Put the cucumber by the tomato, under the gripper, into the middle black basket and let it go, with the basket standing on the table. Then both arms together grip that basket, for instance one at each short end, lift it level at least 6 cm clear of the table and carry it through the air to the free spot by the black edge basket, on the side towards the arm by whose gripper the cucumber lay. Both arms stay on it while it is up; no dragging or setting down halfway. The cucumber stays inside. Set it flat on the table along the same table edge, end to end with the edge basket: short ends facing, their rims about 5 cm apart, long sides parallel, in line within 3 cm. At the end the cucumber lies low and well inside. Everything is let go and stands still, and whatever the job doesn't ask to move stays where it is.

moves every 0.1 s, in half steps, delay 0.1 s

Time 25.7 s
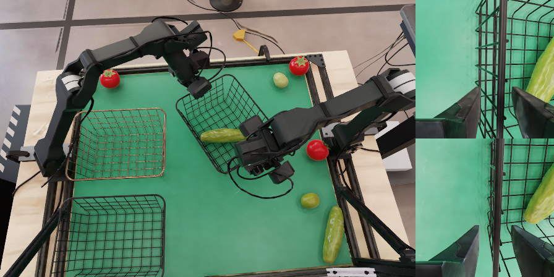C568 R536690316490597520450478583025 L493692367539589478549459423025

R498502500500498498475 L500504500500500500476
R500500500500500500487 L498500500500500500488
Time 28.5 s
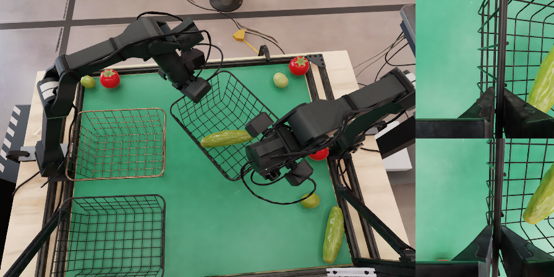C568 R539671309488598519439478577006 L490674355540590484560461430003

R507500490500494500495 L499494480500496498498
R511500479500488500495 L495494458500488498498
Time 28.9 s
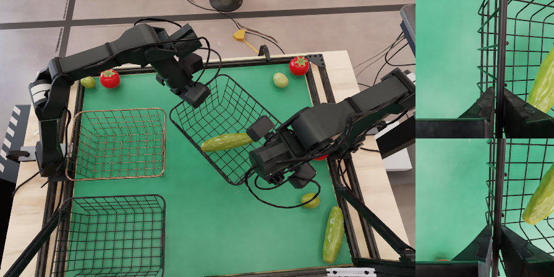C568 R540671306487597518435478573006 L489674349541590487563461433003

R518500465500480500495 L491494427500480498498
R516500471500482500495 L492492435502482498498
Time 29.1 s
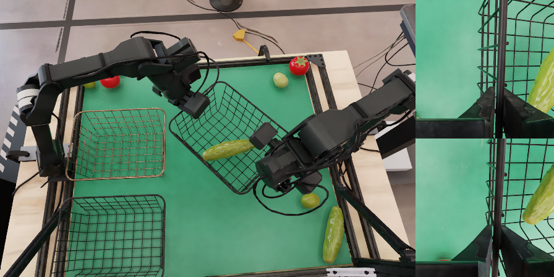C568 R541671303486597517431478569006 L489673343541590489567462436003

R514502471500482498495 L492492435502482498498
R514500469502482498495 L492496429500482498498
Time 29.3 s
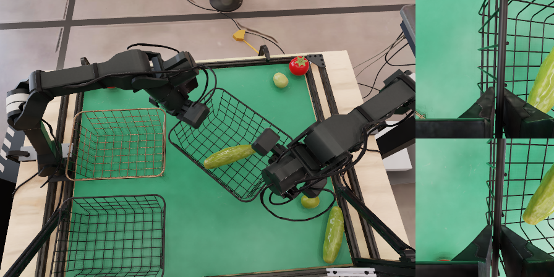C568 R543671299485597516426478563006 L487673335542591493572462442003

R514500467500482500495 L493496427500480498498
R509500479500488500495 L497496452500488498498
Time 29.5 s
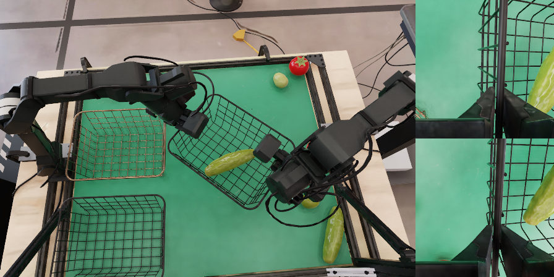C568 R545671296484598515422478558006 L486673328542591496576462447003

R509502481500488500495 L497494454502488498498
R510500475500484500495 L496494442502484498498
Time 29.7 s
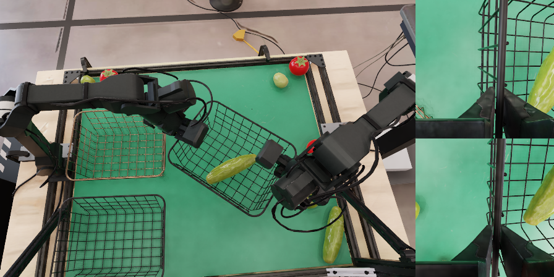C568 R545671294483598514419478555006 L486673323542591498578463450003

R512500467500480500495 L495494426500480498498
R509500481500488500495 L497496452500488498498
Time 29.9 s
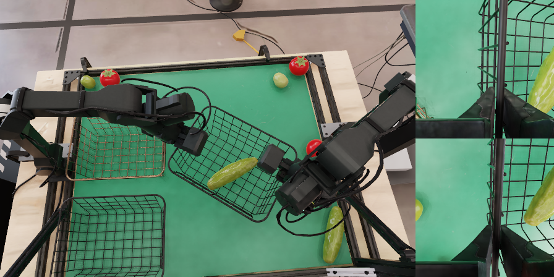C568 R547671291482598513416478549006 L485673316542591502581463455003

R507500480500488500495 L497496452500488498498
R508502474502484500495 L496496440500484500498
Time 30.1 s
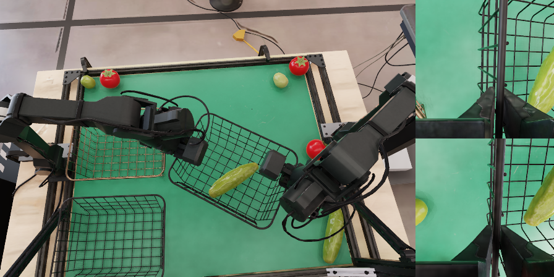C568 R547671288482598512414478546006 L485673311542591504583463458003

R510500469500480500495 L497494426502480498498
R507500480500488500495 L499496450500488498498
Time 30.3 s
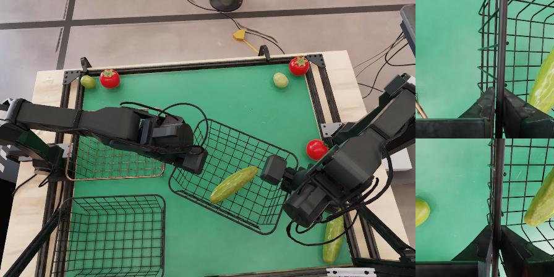C568 R548671286481598511412478542006 L485673306542591506585463462003

R505498482500488500495 L499496450500488498498
R508500476500484500495 L500494440500484498498
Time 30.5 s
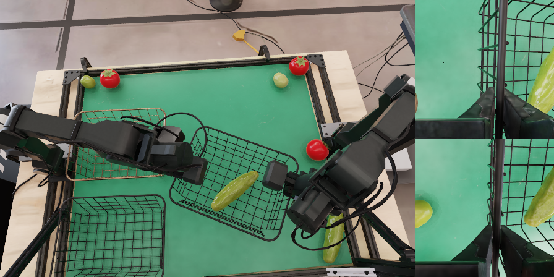C568 R549671283480598510409478536006 L484673299542590509587463467003

R508500470500482500495 L499494424500480498498
R505500480502488500495 L501494448500486498498
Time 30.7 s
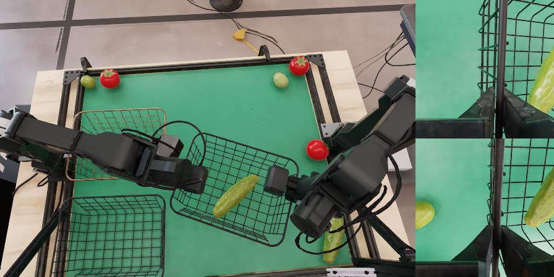C568 R549671281480598509407478530006 L484673292541590512589463473003

R503502480500488500495 L501496450502488498498
R504504476500484500495 L502498438500486498498
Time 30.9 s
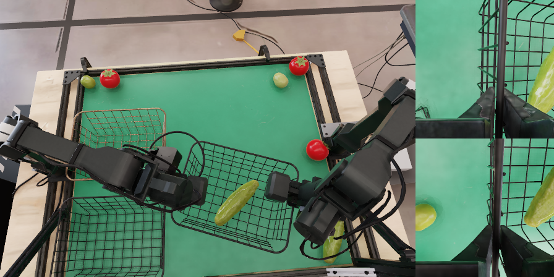C568 R550671279479598508406478527006 L484673288541590514590463476003

R504504472500482500495 L501500424500482498498
R503502480500488500495 L501500450500488500498
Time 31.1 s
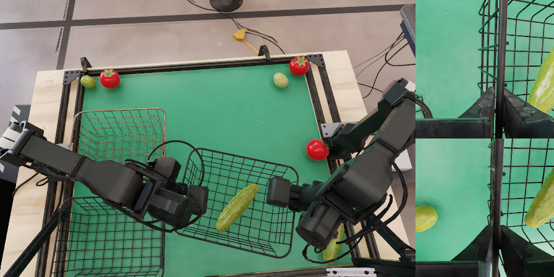C568 R550672276479598506405478520006 L484673280540590517591463482003

R503510484502488500495 L503506454500488500498
R501518478500486500495 L502514442500484498498
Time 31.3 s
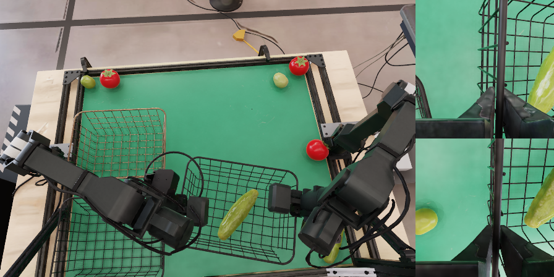C568 R550672274479598506404478517006 L484674276539590519592463485003

R502522476500484498495 L502520432500482498498
R502528474500484500495 L502524432500484498498
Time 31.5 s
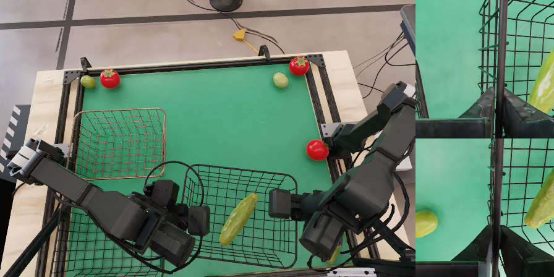C568 R551675271479598504403478510006 L484676269538590522593463491003

R502534476500484500495 L504528436500486498498
R501528482502488500495 L503524452500488500498
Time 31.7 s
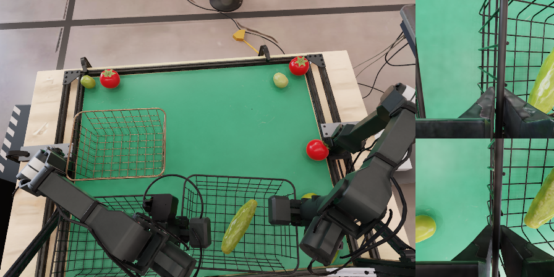C568 R551676269479598503403479506006 L485678264537590524593463495003

R501528486500490500495 L502524462500490500498
R501536488500492500495 L502530462500492498498
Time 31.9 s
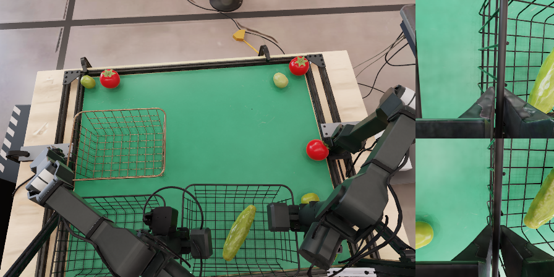C568 R551680267478598502402478501006 L485682259536590526593463500003

R503540492 L502538474500494498498
R500538496 L501534486
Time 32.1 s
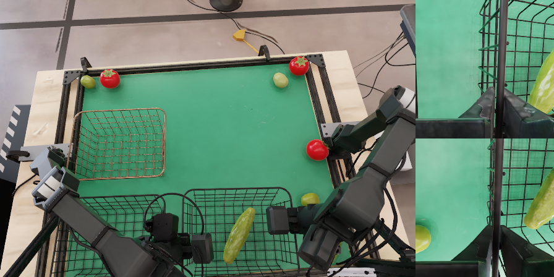C568 R551684265478598501402478498006 L485686255535590527593463503003

R502530500 L500526496
R502526502 L500520498
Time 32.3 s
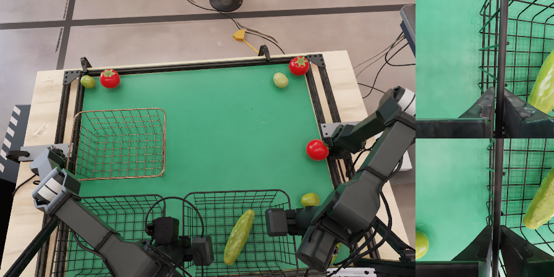C568 R551687265478598501402478497006 L485690254535590528593463503003

R502518502 L498510496
R502512502 L498508498
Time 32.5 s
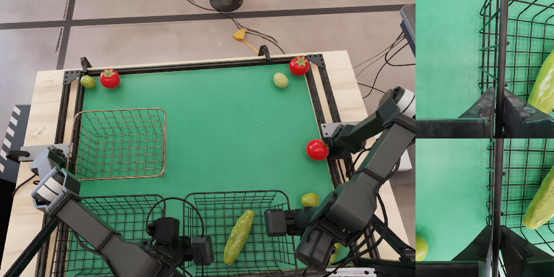C568 R551690265478597501403478497006 L485692254535589528593463504003

R502508504 L500506498
R502508504 L498506498
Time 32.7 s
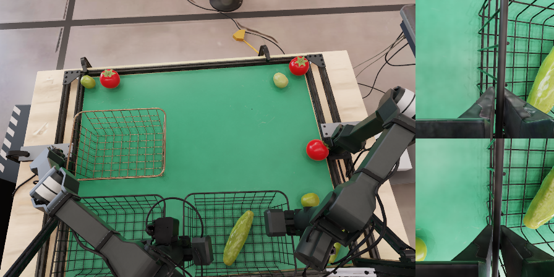C568 R551690265478597501403478498006 L485692254536589528592462504003

R504506502502500498525 L498506498500500502528
R502506502502500498525 L498506498500500502528
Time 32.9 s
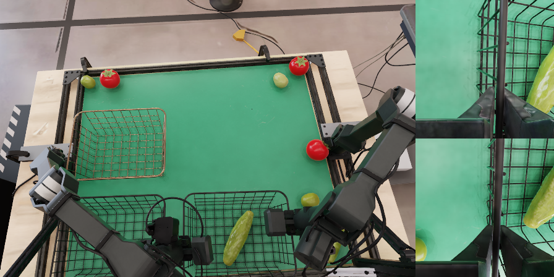C568 R551691265478598501403478498008 L485692254536589528592462504006

R502502502502500498520 L498504498500500500521
R500498504 L500494498
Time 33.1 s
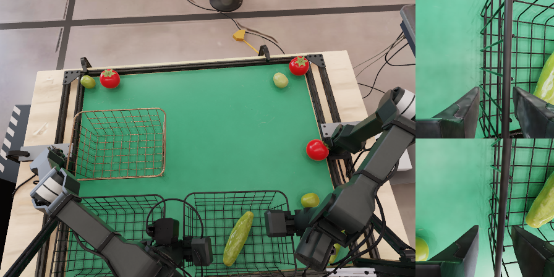C568 R551691265479598501402479497028 L485693254535590527593463503028

R502486502 L496488496
R506478502 L491478491
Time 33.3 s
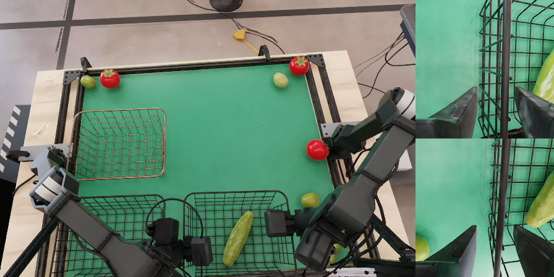C568 R551691265479598502402479497029 L485692254535590527593463503030

R510464503 L485464489
R512454503 L483456487
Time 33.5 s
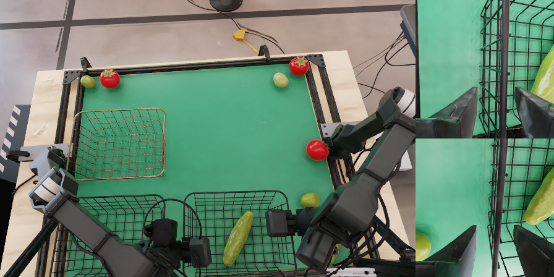C568 R552688265479598502402479496030 L484690253535590527593463503030

R521446509 L471450490498500498500
R529444516 L462446494496500494500
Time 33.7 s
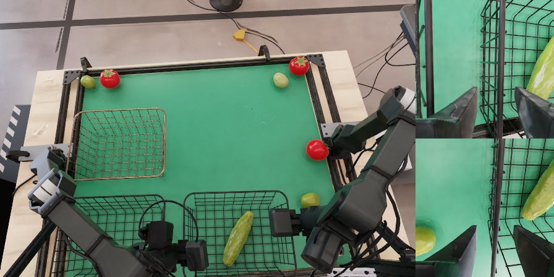C568 R553683265479598502402479496030 L481685252535590527593463503030

R529454516 L464456496496500494500
R523464514 L470464498496500494500
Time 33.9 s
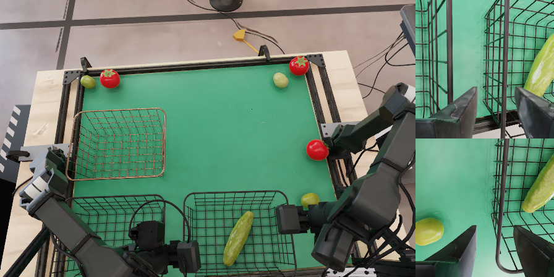C568 R556678266479598501402479496030 L478680251537589526592461504030

R513482509 L484482501
R504496504 L494494500
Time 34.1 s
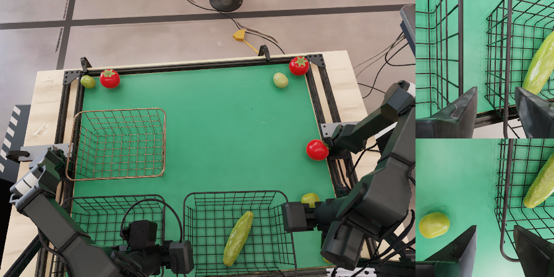C568 R558674267479598501402479496030 L475677251538589525591459504030

hold
hold
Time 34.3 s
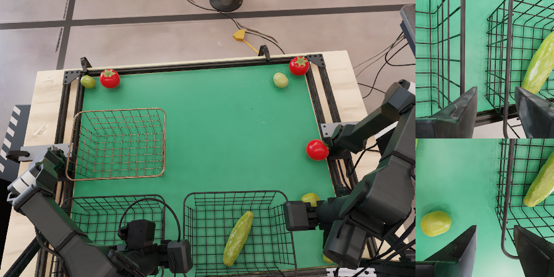C568 R559674267479598501402479496030 L475677251539589525591459505030

hold
hold
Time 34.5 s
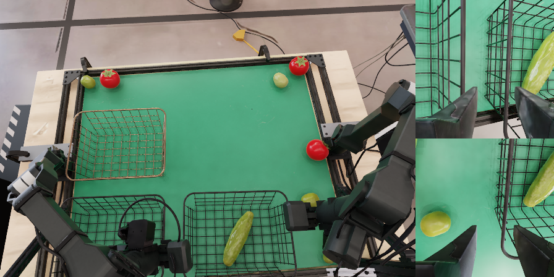C568 R559674267479598501402479496030 L475677251539589525591459505030

hold
hold
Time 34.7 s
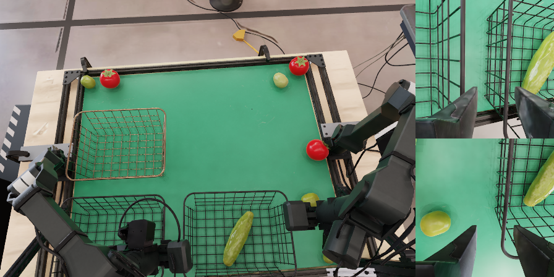C568 R559674268479598502402479497030 L475677251539589525591459505030

hold
hold
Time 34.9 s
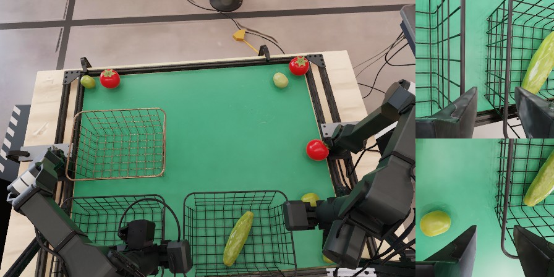C568 R559674268479598502402479497030 L475677251539589525591459505030

hold
hold
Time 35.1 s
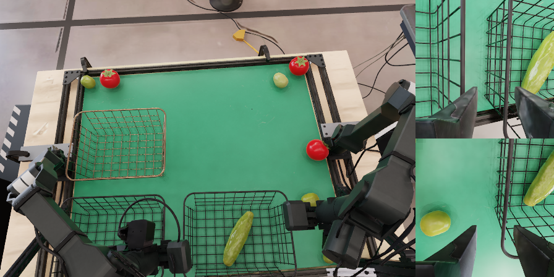C568 R559674268479598502402479497030 L475677251539589525591459505030

hold
hold
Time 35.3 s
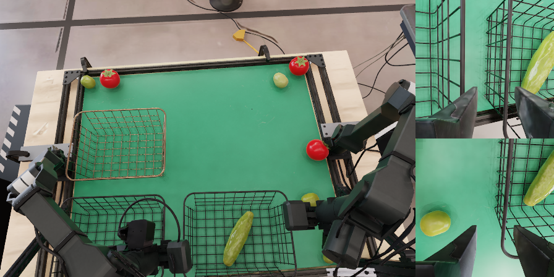C568 R559674268479598502402479497030 L475677251539589525591459505030

hold
hold
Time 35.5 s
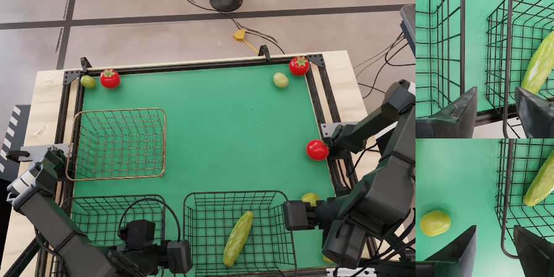C568 R559674268479598502402479497030 L475677251539589525591459505030

done
